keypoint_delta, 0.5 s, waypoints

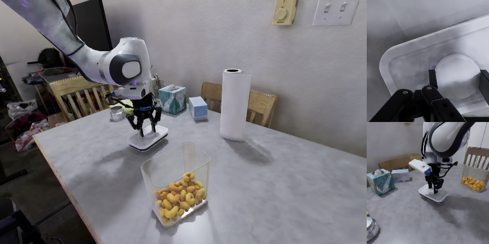R -165 376 626, 0 100 0, 82 0 58, 49. Camera 440, -3 48 88, 100 5 0

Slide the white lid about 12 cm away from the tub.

R498520515530499523464500475
